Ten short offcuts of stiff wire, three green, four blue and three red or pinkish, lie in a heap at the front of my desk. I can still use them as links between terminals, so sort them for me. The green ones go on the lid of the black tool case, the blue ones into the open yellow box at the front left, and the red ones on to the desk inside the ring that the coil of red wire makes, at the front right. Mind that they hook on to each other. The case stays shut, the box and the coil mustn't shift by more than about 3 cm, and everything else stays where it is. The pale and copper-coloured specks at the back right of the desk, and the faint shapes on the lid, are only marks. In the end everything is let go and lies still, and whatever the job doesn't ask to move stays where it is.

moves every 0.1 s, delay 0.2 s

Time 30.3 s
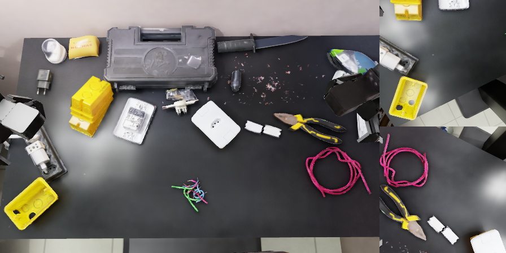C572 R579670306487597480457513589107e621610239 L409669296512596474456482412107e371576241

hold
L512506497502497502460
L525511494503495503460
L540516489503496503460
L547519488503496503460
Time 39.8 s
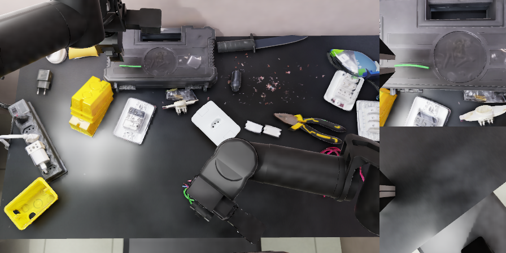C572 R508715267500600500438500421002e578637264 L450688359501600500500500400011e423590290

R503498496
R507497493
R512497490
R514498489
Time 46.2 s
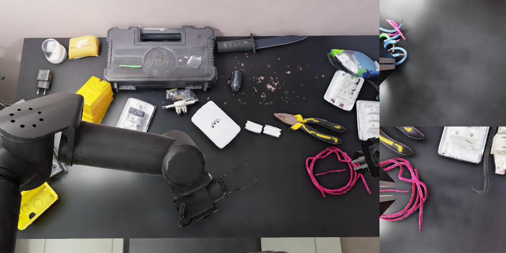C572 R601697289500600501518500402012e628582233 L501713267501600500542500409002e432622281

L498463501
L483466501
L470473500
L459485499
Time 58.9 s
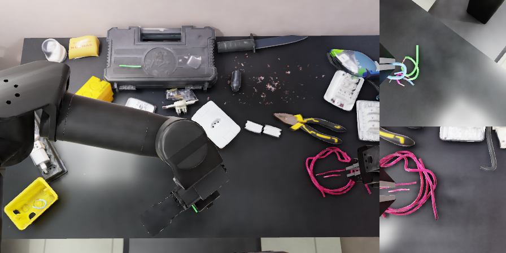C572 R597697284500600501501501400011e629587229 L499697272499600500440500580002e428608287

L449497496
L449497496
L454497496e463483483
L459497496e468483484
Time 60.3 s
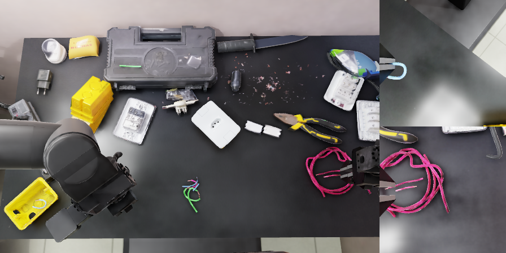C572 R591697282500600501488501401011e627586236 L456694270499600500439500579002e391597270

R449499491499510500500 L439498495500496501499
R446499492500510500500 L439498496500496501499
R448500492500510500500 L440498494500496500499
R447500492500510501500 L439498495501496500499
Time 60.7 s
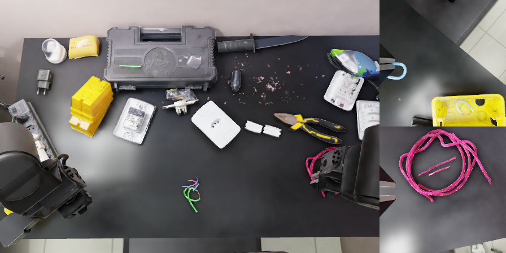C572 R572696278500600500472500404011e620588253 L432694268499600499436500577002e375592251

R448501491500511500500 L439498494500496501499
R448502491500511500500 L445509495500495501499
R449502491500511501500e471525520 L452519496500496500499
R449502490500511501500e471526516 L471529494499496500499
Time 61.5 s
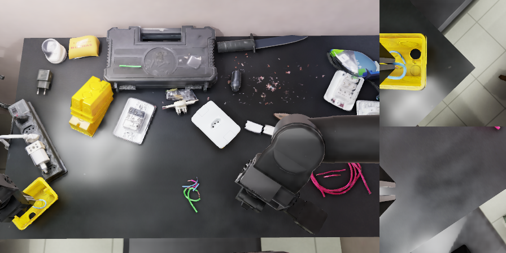C572 R532696272500600501443501418011e599605274 L397704267499600500429499571002e367591225

R452506489500511501500 L499504498500500500511
R458505489499511500500 L499494500500500500507
R462504490499512500500 L499486499
R470504494500512500500e483521494 L500475502
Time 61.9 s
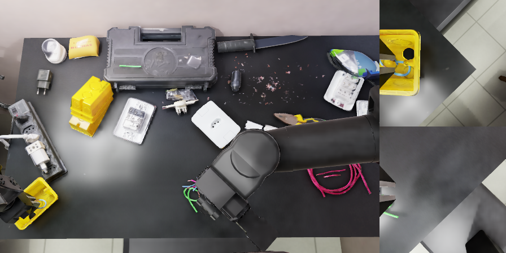C572 R510698267501600501428501431011e584614279 L397709266499600499429500571011e368592228

R476503493500512501500e488520492 L500469503
R487502495499507501500 L500468504
R495501497 L500469504
L500481504
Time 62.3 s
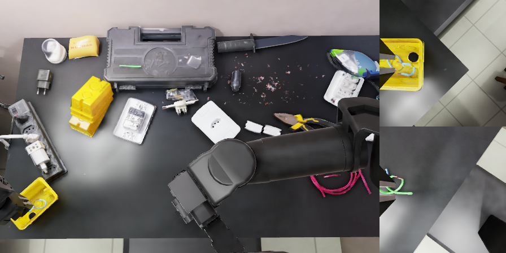C572 R499699265501600500418501443011e577621278 L396699265499600498429501571011e367590222

R498500500 L500494504e500503493
Le500504496
hold
hold
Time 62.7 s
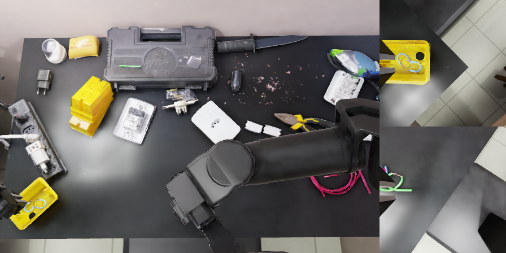C572 R499699265501600500417501444011e577622278 L396693266499600499429500571011e367590218

hold
hold
hold
hold
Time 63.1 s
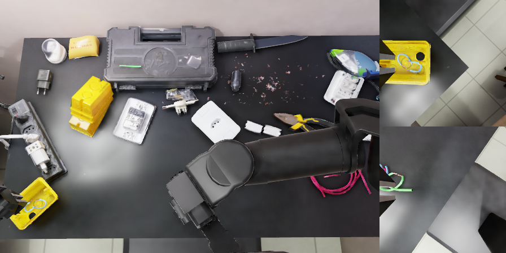C572 R498699265501600500417501444011e577622278 L397693266499600499429500571011e367590217

hold
R503512497500501500505
R506523495500501500505
R507530493
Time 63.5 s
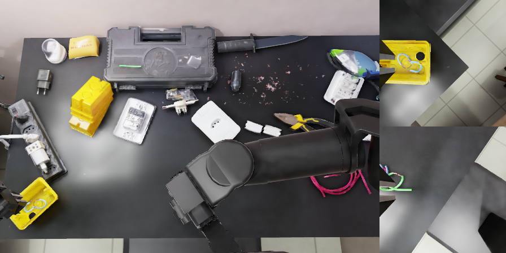C572 R498699265501600500417500444011e577622278 L397693266499600499429500571011e367590217

R506531496
R504525497
R502518498
R501512499
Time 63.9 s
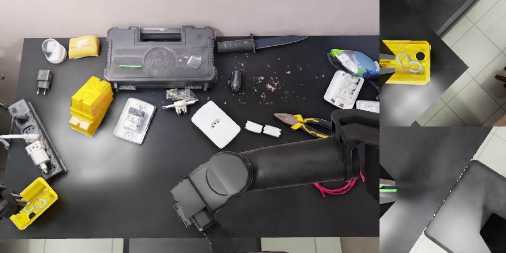C572 R500710264500600500417500445016e576626275 L396693266499600499429500571011e367590217

R501508499
R501504499500500500484
R501501499500500500484
R501501499500500500492
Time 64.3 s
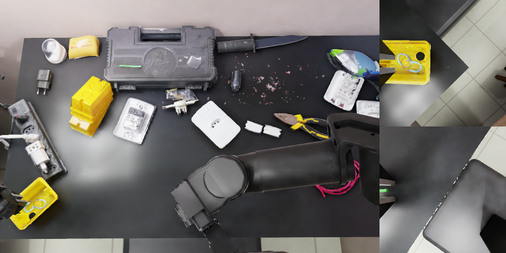C572 R500715263500600500417500445016e575627274 L396693266499600499429500571011e367590217

R502501499
R502501499
R501501499
R503499497
R505497494
R508496491
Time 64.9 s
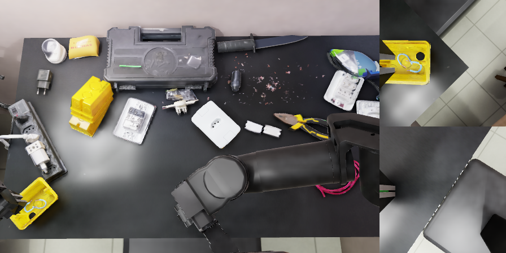C572 R500715263500600500417500445002e575627274 L396693266499600499429500571011e367590217

R508497490
R506482494
R502467498
R497455508
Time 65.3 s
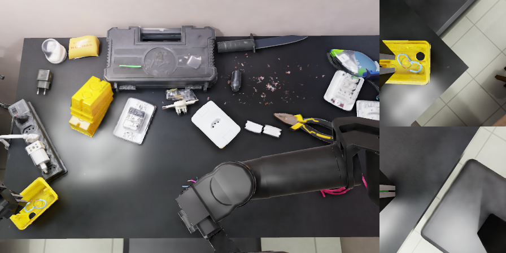C572 R502713259500600500417500445002e578627273 L396693266499600499429500571011e367590217

R496451514
R491465533e498484512
R488481547e489485514
R486491555
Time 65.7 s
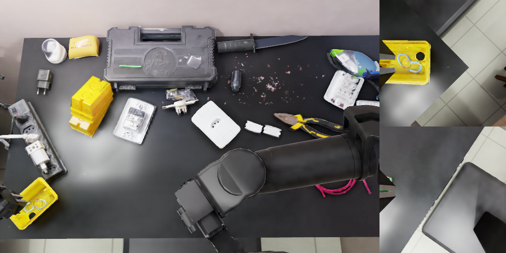C572 R502699260501600499417500445002e581622275 L396693266499600499429500571011e367590217

R485493556
R486494556
R486495556
R487495551
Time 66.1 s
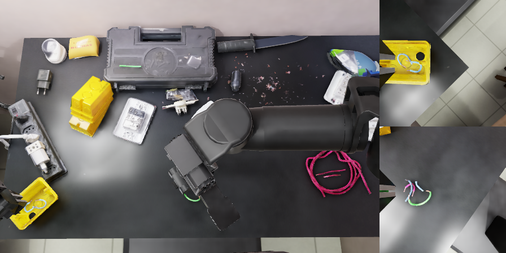C572 R497694282500600499417499444002e574616282 L396693266499600499429500571011e367590217

R488495546
R493496527e485497504
R498497510e495502500
hold
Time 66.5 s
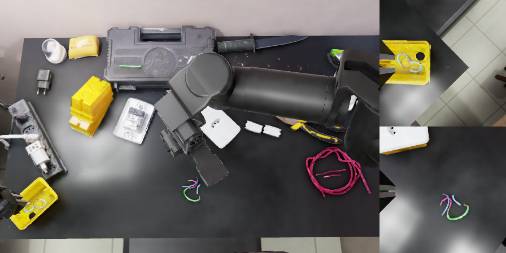C572 R493693299500600499417500444002e565610287 L396693266499600499429500571011e367590217

hold
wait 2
R503497520503492501499 L515500502500485500500
R505494538505485502499 L528500504500474500500
R503493530504491500499 L522498509500478501500e500497524
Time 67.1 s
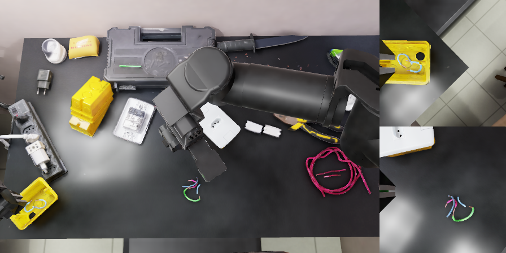C572 R493692303500600500418500442002e563610287 L398693266499600499427500568011e367590218

R503493537505491500499 L533498510500475501500e502497528
R502497527503492501499 L527500507500482500500
R505492541504491501499 L535502505499480500500
R506495556506484501499 L552501509500469501500
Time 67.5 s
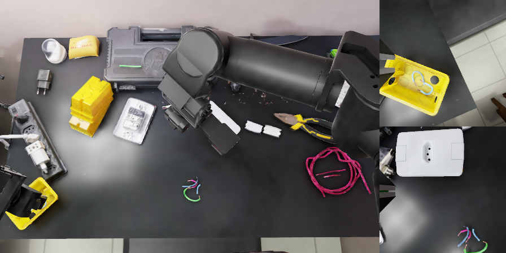C572 R495691316498600506429503430002e558605289 L410693268500600499409500541011e368590228

R509492569508483500499 L564502508499467500500
R509495567508482499499 L565502505498468500500
R511499570509481499499 L564502506499469500500
R509499543506489498499 L540501501499482499500e514505535
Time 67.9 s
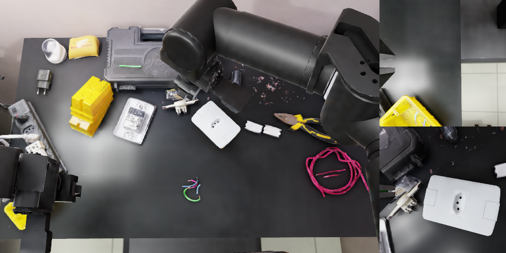C572 R498690338493599513445507417002e551598291 L431693273499600500400499496011e371591240

R509508527505490497499 L540502501499482499500e519508537
R501509513503492499499 L527502504500485501500
R506515517505491498499 L541501502500483500500
R502511513503493500499 L529502503499485500500
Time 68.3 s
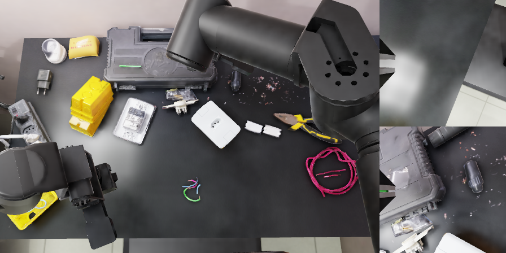C572 R501691355492598520462516409002e545595292 L449693275500600499407500464011e378594255

R502516502501496500499 L545503503499482498500
R499518499502495500499 L555508508500469500500
R500513498501497499514 L564509506500467499500
R501505499500499499511 L559510504499466499500
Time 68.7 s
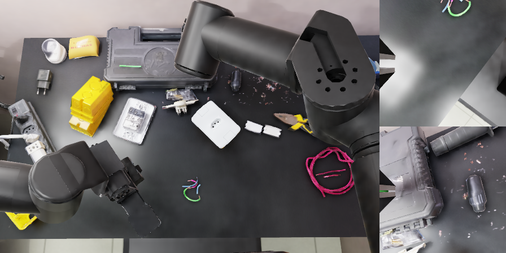C572 R501696360491597524471521407002e545598291 L463694278499600500422499437011e389604266

R499493499499500501507 L546508503499466499500
R499484500 L537506501499466498500
R499475501 L521504499499480498500
R499471501e512488504 L509506493498491499500e511525483
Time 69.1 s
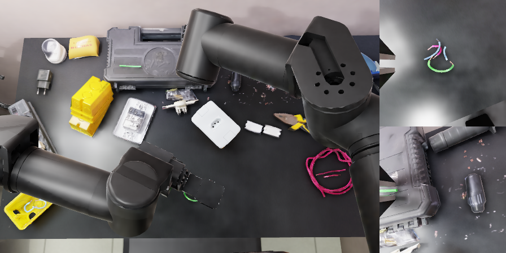C572 R502697359491597524473521406012e546600291 L483697281500600501461501408011e412623274

R499481502e509495502 L503504495
R498494500 L501501499
hold
hold
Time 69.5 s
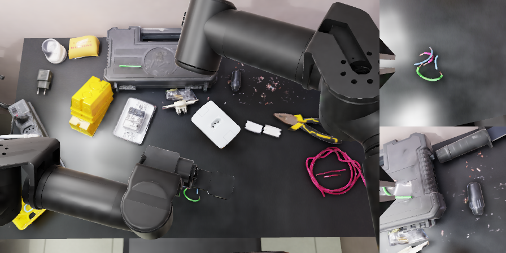C572 R502688360491596525473521406012e549596292 L486699280501600500473500404011e417633268

hold
L504512498499502500500
L507524498499504500500
L505530497499504500500
L503529497500504500500
L500523498
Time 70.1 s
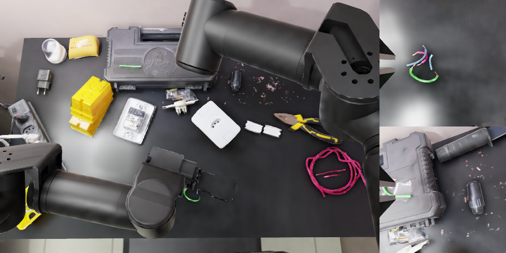C572 R502689359491597524473521406012e549596292 L488705280501600500469500405011e417636265

L499518498
L500511500e501509488
L500508499e500508489
L500505498
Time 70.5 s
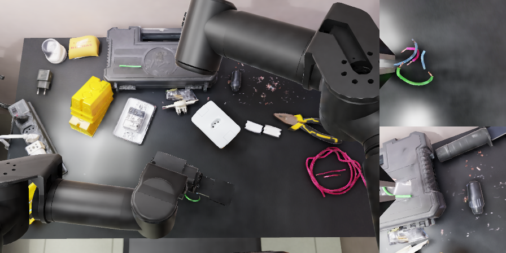C572 R502689359491597524473521406012e549596292 L489713279501600500466500406011e418640261

L501501499
hold
L502501499
L501501499500500500489
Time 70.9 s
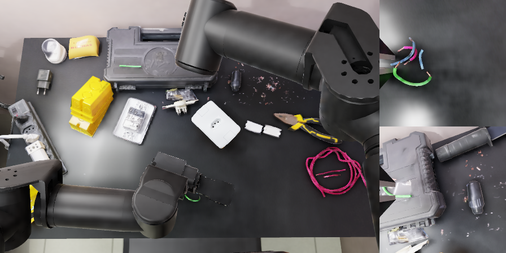C572 R502689359491597524473521406012e549596292 L489714279501600500466500406011e418641259

L500501499500500500489e500503496
L500501499499500500495
hold
hold
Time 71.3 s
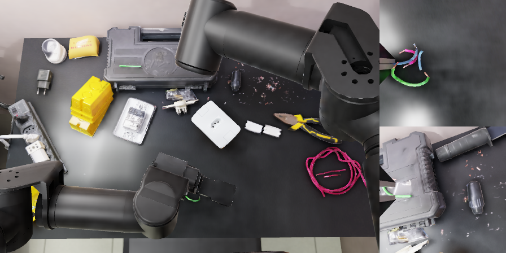C572 R502689359491597524473521406012e549596292 L490714279501600500466500406001e418642258

hold
L499493499
L499484500
L499470502
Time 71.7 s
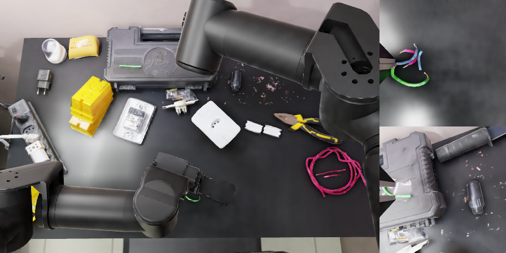C572 R502689359491597524473521406012e549596292 L489714279501600499466499406001e418641259

L499460503
L486463501
L472469499
L460482495
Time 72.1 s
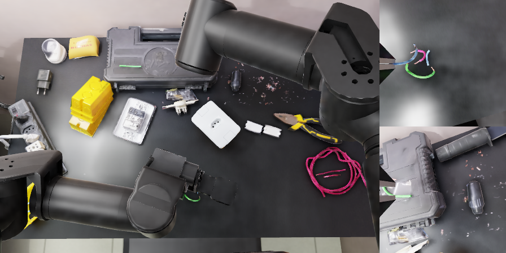C572 R502689359491597524473521406012e549596292 L489704278501600498467498406001e417638263

L457491495
L454496494
L454496493
L454495493
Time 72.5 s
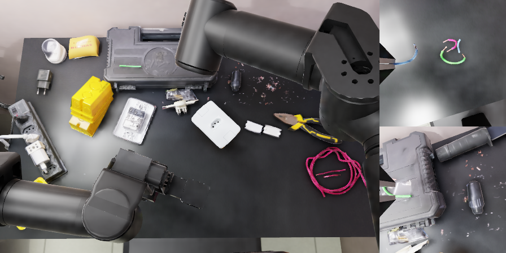C572 R502689359491597524473521406012e549596292 L474697277501600499466499406001e402631260

L454495494
L459495495
L463496495
L479497498
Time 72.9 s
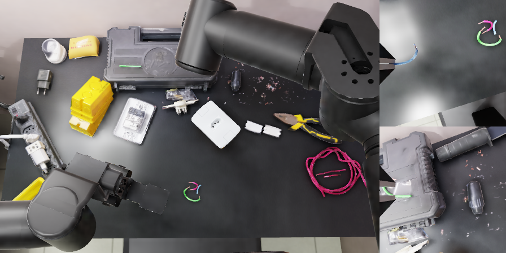C572 R502689359491597524473521406012e549596292 L453695274501600498466499406001e384621246

L493497501
L502498501
L501498501
L501498501
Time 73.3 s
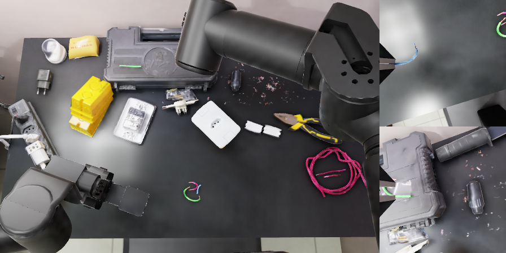C572 R502689359491597524473521406012e549596292 L446695273501600498467499406001e378615240

L501499501
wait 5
R499500490499501499507 L491499500501515500499
R499501480498502499507 L482499499501530500499
R497501469497501500500 L468500499500533502499
R497502464496501500500 L465500499500533501499
R496502458496501499500 L461499500500533501499
R495502454497502499500 L458498500501532502499
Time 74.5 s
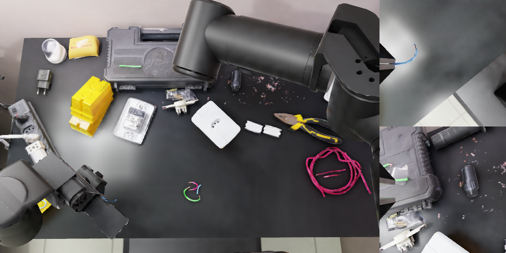C572 R501689350492597521471518406018e553596292 L440694272502600499430500428001e372604234

R495502452497502500500 L458498502501532501499
R495503452496501500500 L458498501501533501499
R495503452496501500500 L457498502501533501499
R495503452496502500500 L458499500500532501499
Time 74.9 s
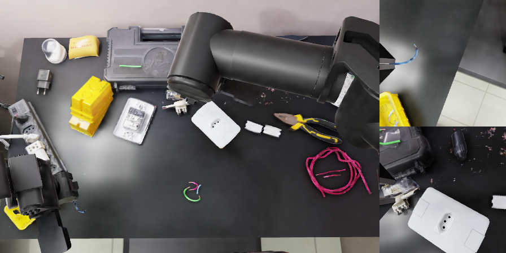C572 R500690334495598518469516406018e558600291 L427694271501600498406500466001e368595229

R495504452496502500500e507509496 L460502501500532501499
R495504453496502500500e506502499 L461504501501533501500
R501504457498501498500 L470511501501533500500
R500506456497501499500 L477518500500533501500
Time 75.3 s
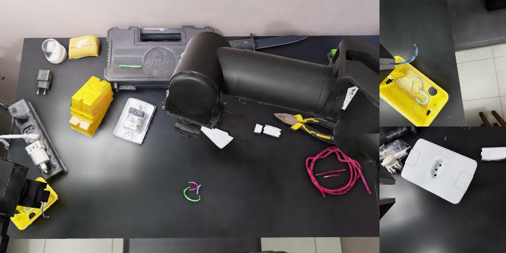C572 R497691313495599512466509407018e561608288 L410694270500600498401500516001e368591227

R498509452496501499500 L491522499499531500500
R498510453497502499500e502504498 L501525496499528499499
R498511456497501498500e500504498 L504523495499515499499
R501511461497501497500 L504521494499503500499
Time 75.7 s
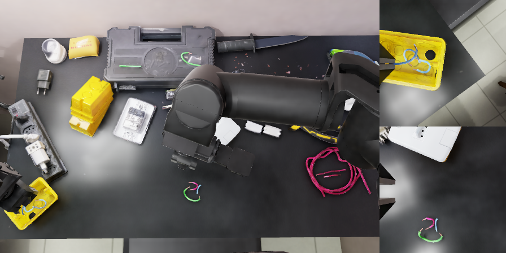C572 R496693293496600508463506407018e563612286 L400702272498600501424498565001e368593229

R499510465497502499500 L501513498499500500514
R499509467496501499500 L500505498499500500511
R499507474496501499500 L500488500500500500508
R499506480497501498500 L501475499
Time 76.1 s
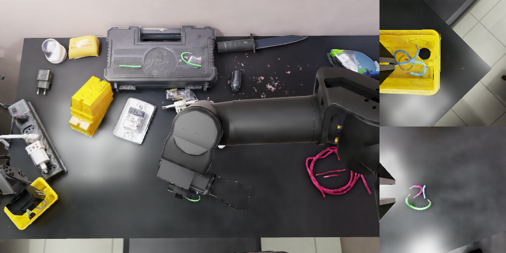C572 R495697278499600504460503408018e563615285 L401708271499600500429499571006e369595230

R499503488 L500462502
R499501495 L500456503
L500472504
Re501504497 L500491504
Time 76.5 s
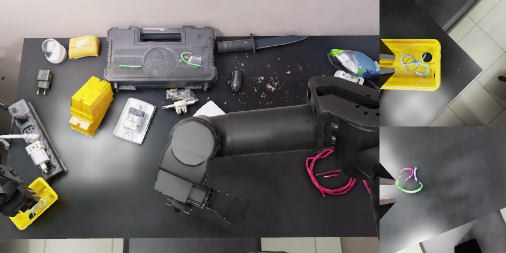C572 R495699271501600500459500409018e562618284 L401698269499600498430500571011e368591227

Re501504497
hold
hold
hold
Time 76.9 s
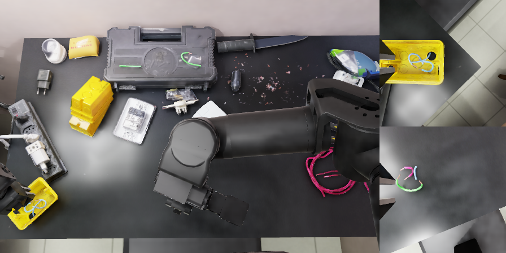C572 R495699270501600500460500409018e563619283 L401693271499600500430499571011e367589226

R503512500500502500500
R507524499500504500500
R508530497499505500500
R506531497499504500500
R503524498
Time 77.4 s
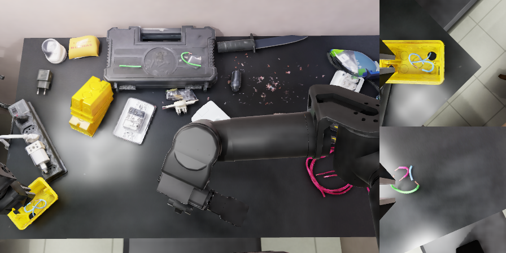C572 R496705271500600501457501410018e563622281 L401693271499600500430499571011e367589226

R502518498
R501512499
R500508498
R500504499
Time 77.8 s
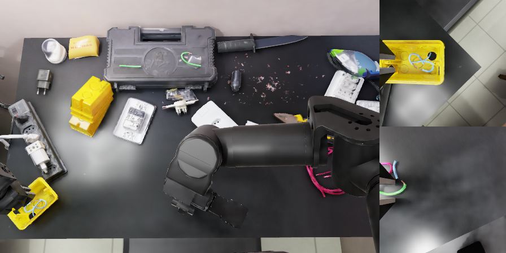C572 R497714271500600500454500411018e564626278 L401693271499600500430499571011e367589226

R500502499e500506495
Re500506495
R499501499
R500501500500500500481
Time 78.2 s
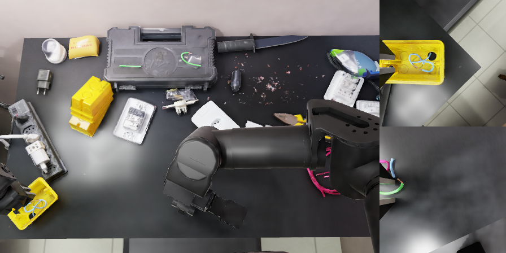C572 R497715270500600500454500411018e563627278 L401693271499600500430499571011e367589226

R501501500500500500481
R501501499500500500491
R500501498500500500495
R500501498500500500495
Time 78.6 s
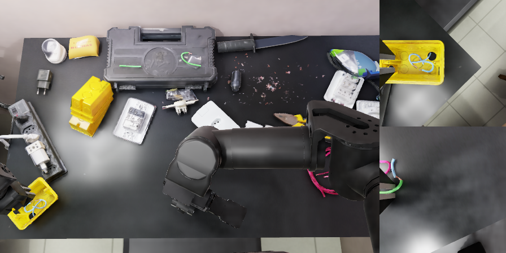C572 R496715271500600500454500411007e563627277 L401693271499600500430499571011e367589226

R501501499500500500495
R501492499
R500483498
R499469500
R499458503
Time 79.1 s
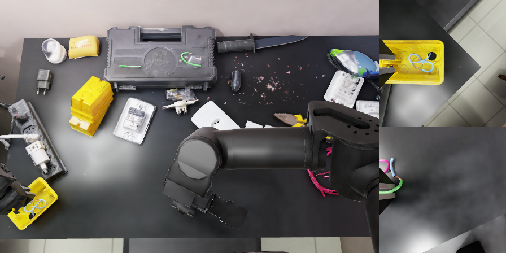C572 R497713270500600500454500411007e564627278 L401693271499600500430499571011e367589226

R496458515
R493461526
R491475540
R488488549
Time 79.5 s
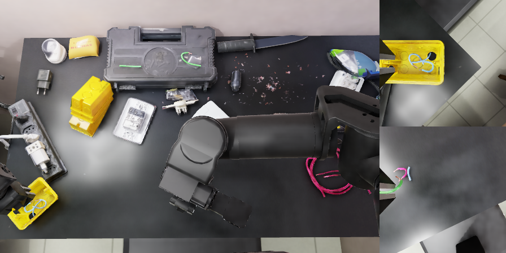C572 R497698272500600499454499411007e565621281 L401693271499600500430499571011e367589226

R488494551
R487495550
R487495550
R487494549
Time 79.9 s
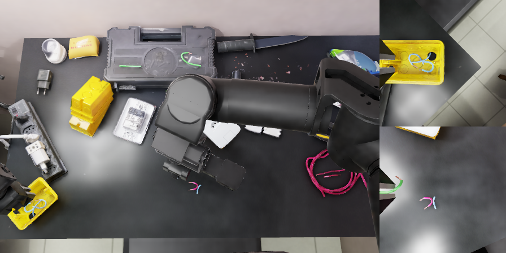C572 R494694288500600500455500411007e560614286 L401693271499600500430499571011e367589226

R488494544e471473508
R489494539e472470507
R497495527
R500497509
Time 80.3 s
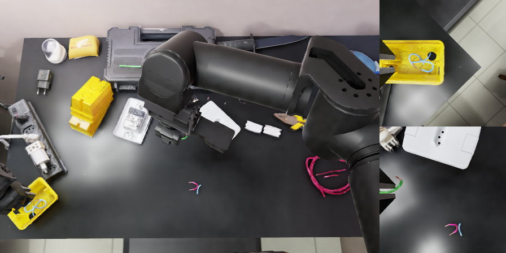C572 R488693308499600499454498411007e548607289 L401693271499600500430499571011e367589226

hold
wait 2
R497498515504492501495 L515500501500494500505
R495495530508484503495 L530500501500488500505
R492491543509481504495 L547500507501488500500
